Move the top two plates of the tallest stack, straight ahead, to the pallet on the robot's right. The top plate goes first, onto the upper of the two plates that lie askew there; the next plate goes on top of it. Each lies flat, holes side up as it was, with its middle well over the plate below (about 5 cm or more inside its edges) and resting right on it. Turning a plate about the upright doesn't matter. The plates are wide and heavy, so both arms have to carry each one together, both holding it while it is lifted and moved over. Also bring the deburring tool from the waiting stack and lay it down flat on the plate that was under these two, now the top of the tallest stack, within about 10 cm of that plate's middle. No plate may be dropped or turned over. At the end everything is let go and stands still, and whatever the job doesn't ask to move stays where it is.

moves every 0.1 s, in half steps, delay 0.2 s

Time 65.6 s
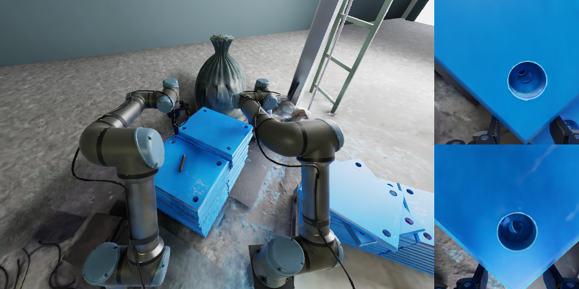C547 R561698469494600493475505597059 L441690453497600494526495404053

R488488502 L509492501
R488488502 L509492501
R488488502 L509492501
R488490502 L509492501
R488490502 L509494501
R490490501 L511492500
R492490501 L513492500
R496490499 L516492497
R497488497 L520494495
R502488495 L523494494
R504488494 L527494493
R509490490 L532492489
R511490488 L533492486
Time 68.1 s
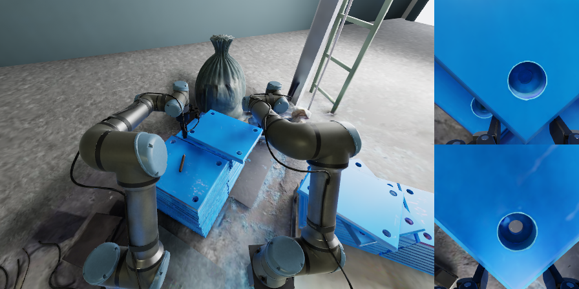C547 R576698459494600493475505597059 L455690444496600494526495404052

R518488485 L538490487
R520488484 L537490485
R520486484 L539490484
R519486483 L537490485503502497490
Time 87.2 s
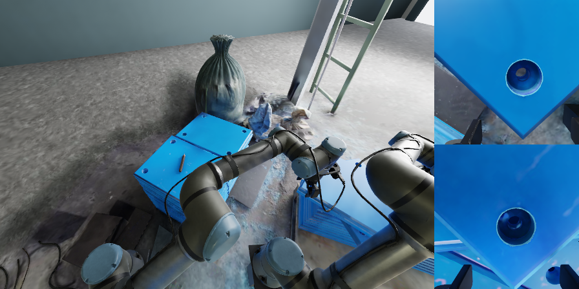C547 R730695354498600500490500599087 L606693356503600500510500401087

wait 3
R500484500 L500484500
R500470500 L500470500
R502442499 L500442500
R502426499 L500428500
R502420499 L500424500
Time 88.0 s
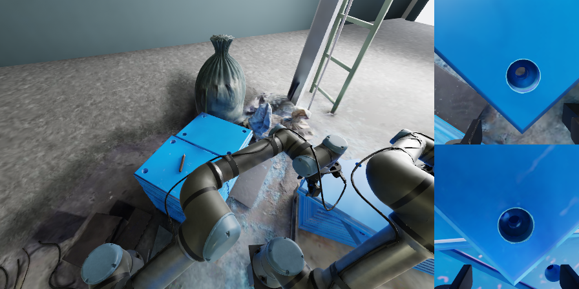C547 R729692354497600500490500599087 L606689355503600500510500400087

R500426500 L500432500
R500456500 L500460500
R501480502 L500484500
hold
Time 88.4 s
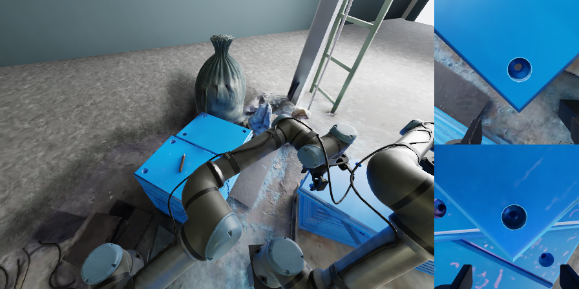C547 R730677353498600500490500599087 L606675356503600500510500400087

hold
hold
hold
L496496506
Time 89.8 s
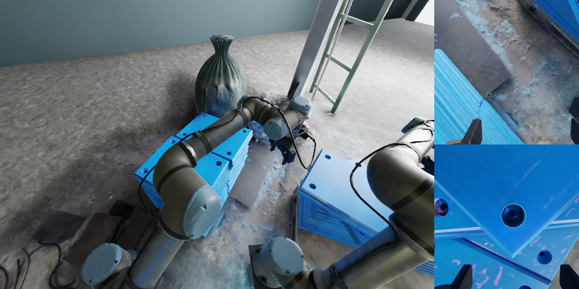C547 R730677354498600500490500599087 L569670390502600501546500411087

L278496574498446501500
L273502555498446501500
L273510531501446502500
L279518510501446502500
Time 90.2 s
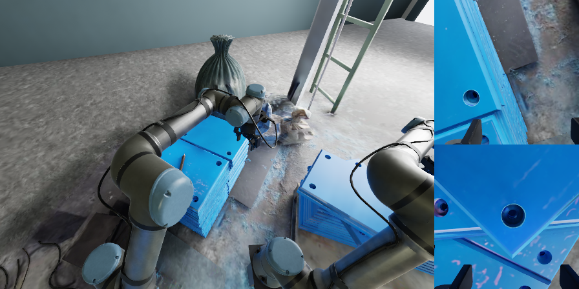C547 R730677354498600500490500599087 L529669405501600500573499431087

L290524489500448500500
L307528475500450500500
L325532462500454500500
L345534453498458501500
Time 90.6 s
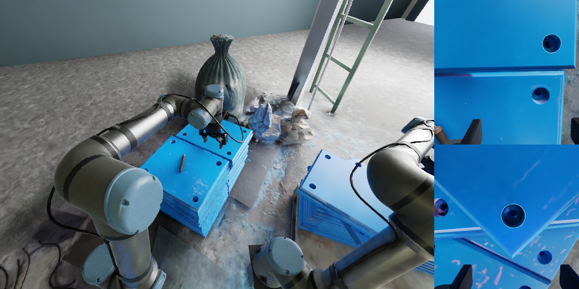C547 R730677354498600500490500599087 L490673404501600500591499459087

L368534449498462501500
L391532449500468500500
L414528456500474500500
L437522465500480500500
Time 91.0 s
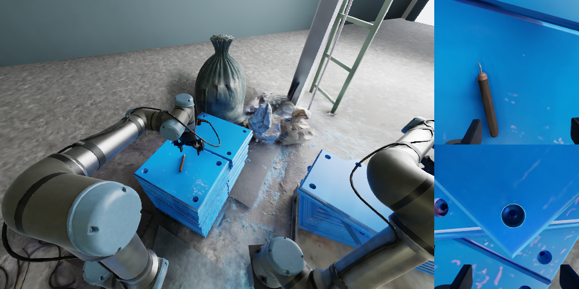C547 R730677354498600500490500599087 L464679396500600500598500482087

L463514479500488500500
L486506490
hold
hold
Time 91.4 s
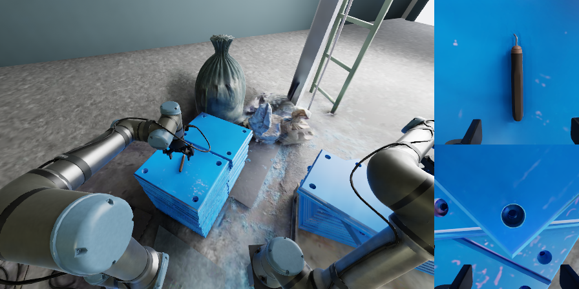C547 R730677354498600500490500599087 L456682391500600500600500491087

hold
hold
L499510509500500500460
L500518517500500500460
L501524521500498500460
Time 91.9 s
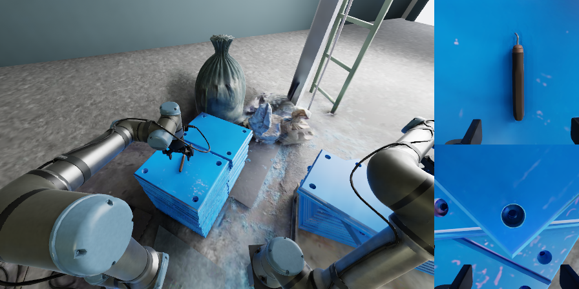C547 R730677354498600500490500599087 L456682391500600500600500491087

L500526519500498500470
L500526519500498500486
L500526517500500500495
L500526513
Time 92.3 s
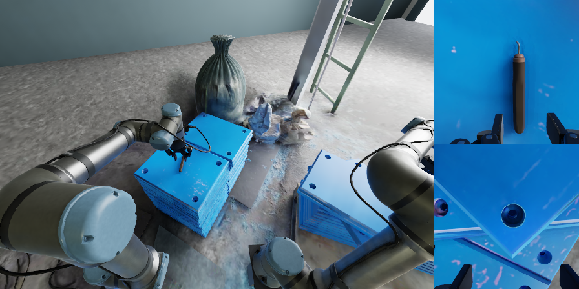C547 R730677354498600500490500599087 L456687395500600500600500492042

L500528513
L499526509
L499526504
L498528501
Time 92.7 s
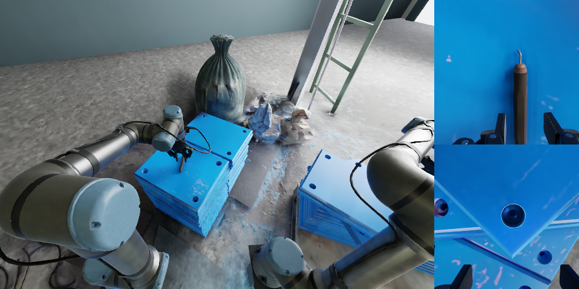C547 R730677354498600500490500599087 L456691397500600501600500492041

L500532500
L500530500
L500522500
L500518500
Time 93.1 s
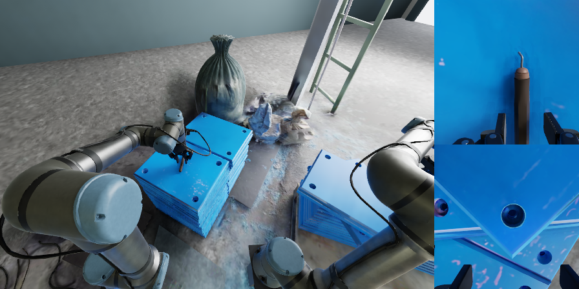C547 R730677354498600500490500599087 L456695397500600501600500492041

L500512500
L500510500
L500504500498500501460
L500504500498500501460
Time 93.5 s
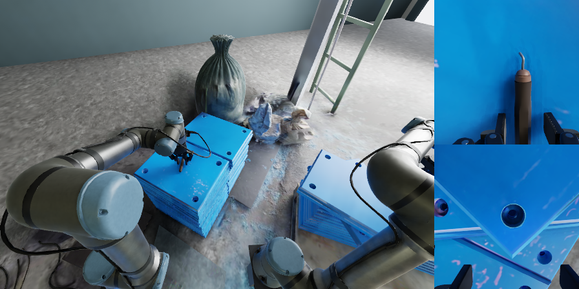C547 R730677354498600500490500599087 L456698397500600501600500492041

L500502500498500501460
L500502500500500500474
L500502500500500500483
L500502500500500500483
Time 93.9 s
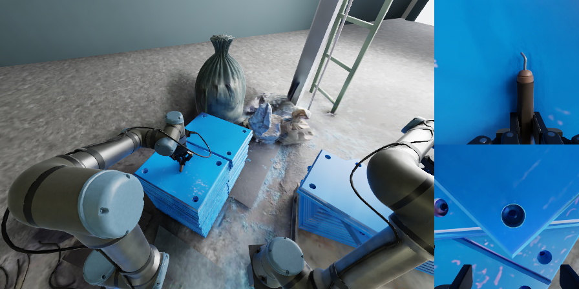C547 R730677354498600500490500599087 L456698397500600500600500492017

L500502500500500500483
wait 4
L500496500
L500490500
L499474498
L500462500
L500446500
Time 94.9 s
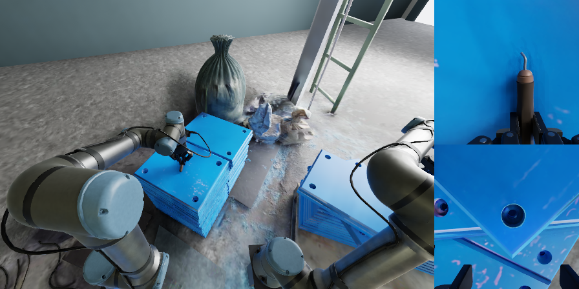C547 R730677354498600500490500599087 L456697397500600500600500492017

L499440503
L500444500
L500454500
L500474500
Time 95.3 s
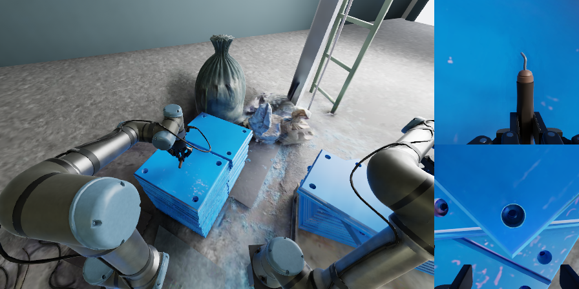C547 R730677354498600500490500599087 L456688397500600500600500492017

L501488502
hold
hold
L502498506
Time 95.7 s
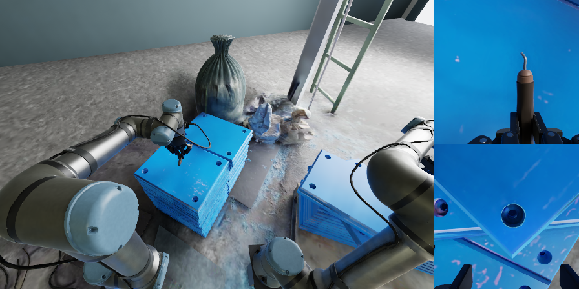C547 R730677354498600500490500599087 L456684397500600500600500492017

L508494523500504500490
L517488547498510501490
L528482573498516501490
L538480590498520501490
L548482606498524501490
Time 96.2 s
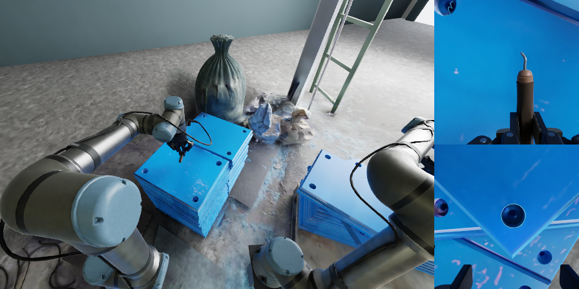C547 R730677354498600500490500599087 L459681404500600500599500487017

L558488615496528501490
L565492623496532501490
L573500623496532501490
L576510619496534501490
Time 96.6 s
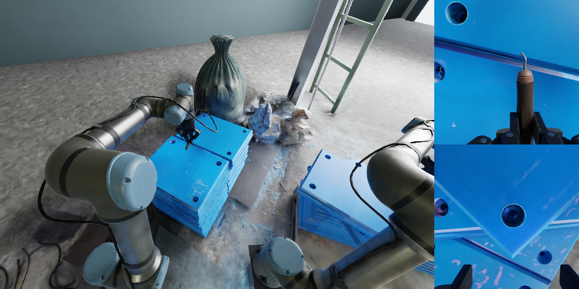C547 R730677354498600500490500599087 L469678425499600498596500471017

L580520612497534503490
L579528604497534503490
L579534591496532501490
L574538578496530501490
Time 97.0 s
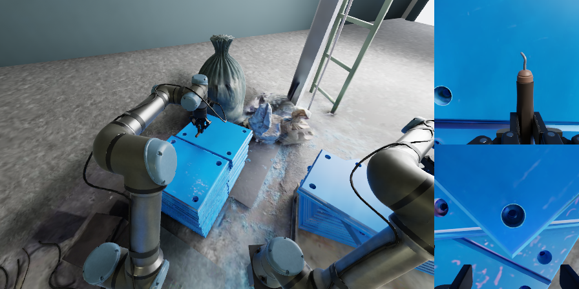C547 R730677354498600500490500599087 L481680444497600497588501453017

L568540561496526501490
L559540547496524501490
L549536536496520501490
L537530525498516501490
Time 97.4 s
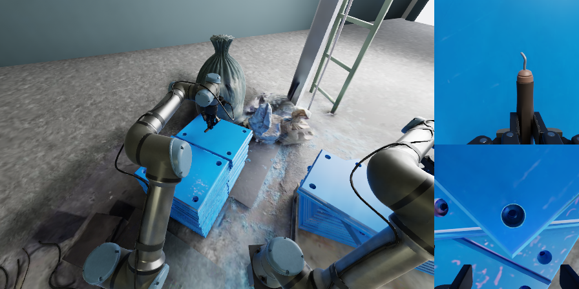C547 R730677354498600500490500599087 L495686458496600496578501438017

L522520515498508501490
L508510506
L503504501
hold
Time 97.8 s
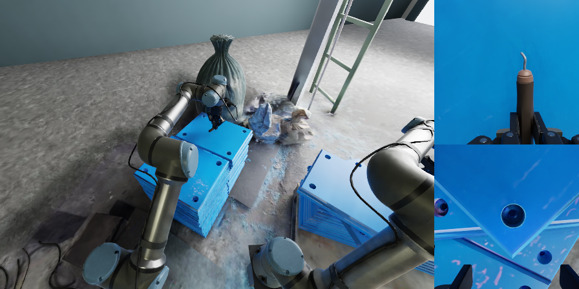C547 R730677354498600500490500599087 L501691462495600495573500431017

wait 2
L500510500
L500516500
L500520500
L500516500
L500514500
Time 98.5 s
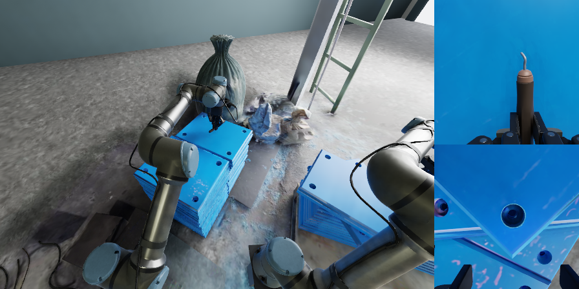C547 R730677354498600500490500599087 L501693462495600495573500431017

L500514500
L500514500
L500512500
L500510500
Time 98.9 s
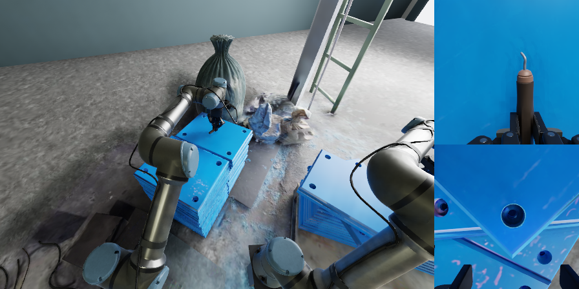C547 R730677354498600500490500599087 L501695462495600495573500431017

L499510498
L499508498
L500508500
L501502502
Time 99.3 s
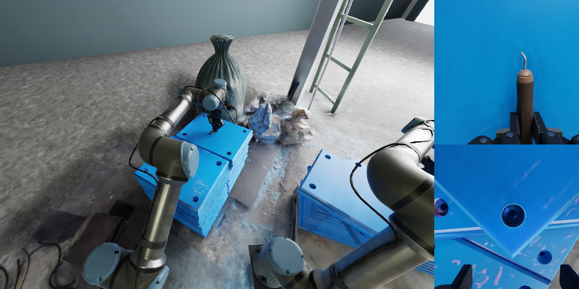C547 R730677354498600500490500599087 L501697462495600494573500431017

L500504500
L500506500
L500508500
L501504502
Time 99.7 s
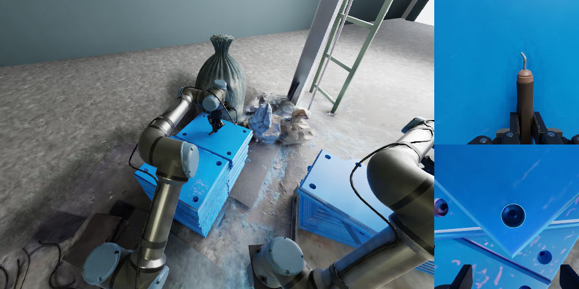C547 R730677354498600500490500599087 L501698462495600494573500431017

L500506500
L500508500
L499508498
L500506500
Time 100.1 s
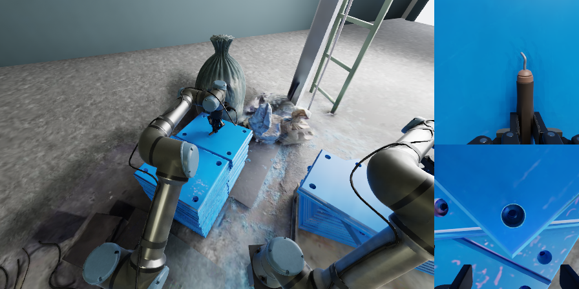C547 R730677354498600500490500599087 L501699462495600494573500431017

L500506500
hold
L500504500
hold
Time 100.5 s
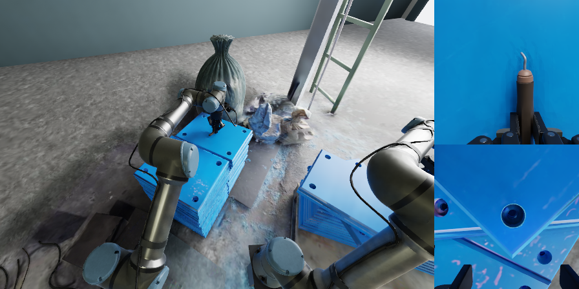C547 R730677354498600500490500599087 L501699462495600494573500431017

hold
hold
hold
L500500500500500500526
L500500500500500500526
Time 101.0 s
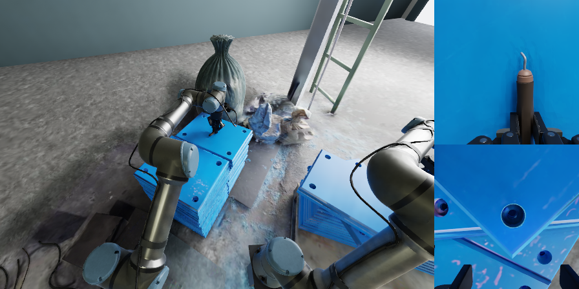C547 R730677354498600500490500599087 L501700462495600494573500431017

L500500500500500500526
L500500500500500500519
L500500500500500500506
hold
